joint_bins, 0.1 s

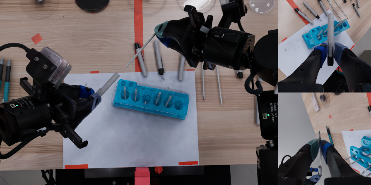R joints 12 13 -6 86 80 -24 -64, 331 -34 178, 39 79 -48, -32 -37 -87, 2. L joints 13 -33 2 117 -62 -21 65, 221 77 184, 30 -70 -64, -63 -65 42, 9. Camera 157 8 698, 13 -1 -99, -3 -100 0

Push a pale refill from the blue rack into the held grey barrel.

127 126 129 129 126 128 127 0 128 128 128 128 128 128 128 0
